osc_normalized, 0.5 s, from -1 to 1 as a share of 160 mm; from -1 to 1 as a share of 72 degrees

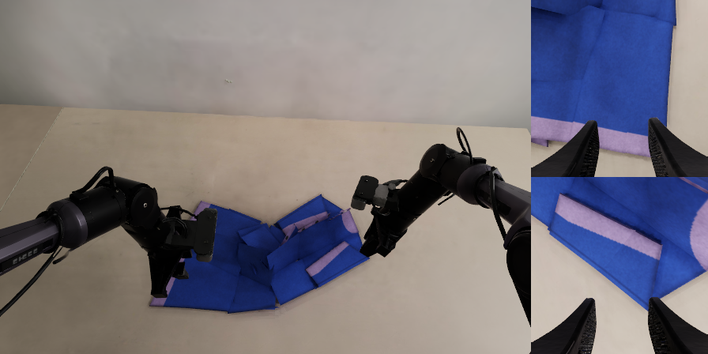R 307 -206 76, -21 33 -92, 87 -37 -33, 35. L 228 159 100, -3 -17 -99, -100 -5 3, 35. Camera 9 -12 708, 58 4 -81, 7 -100 0

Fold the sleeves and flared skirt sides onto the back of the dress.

[-0.069, 0.147, -0.060, -0.131, -0.162, 0.467, 0.28, -0.234, 0.168, -0.172, 0.097, 0.005, -0.025, 0.28]
